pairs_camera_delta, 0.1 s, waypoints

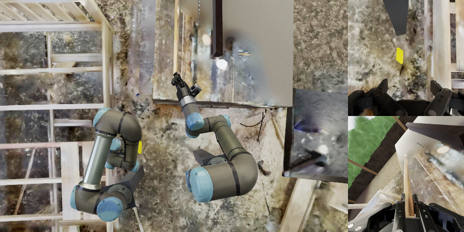R 16 -210 1201, -26 -79 55, 64 28 71, 18. L -389 212 1761, -4 10 99, -100 2 -4, 88. Camera 1390, 2 -7 -100

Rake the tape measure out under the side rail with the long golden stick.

R: position x=-8 y=+12 z=+53 rotation rx=+0.8 ry=+40.5 rz=-14.0 grip=-17 | L: position x=+14 y=+19 z=+140 rotation rx=+0.1 ry=-0.2 rz=-0.7
